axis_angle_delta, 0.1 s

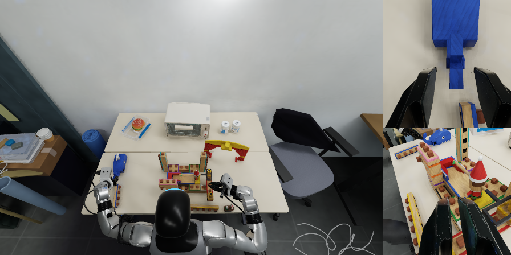R 214 -151 177, 37 88 -30, 90 -42 -14, 9. L 314 389 59, 71 2 -71, 2 -100 0, 37. Camera -111 -44 1030, 63 -2 -78, -2 -100 1

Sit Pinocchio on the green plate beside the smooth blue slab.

right position: -3.0 -3.6 -2.5; rotation: -0.53 -0.13 0.84 13.5; gripper: 0.8
left position: 0.0 0.0 0.0; rotation: 0.31 0.77 0.56 0.1; gripper: 3.7
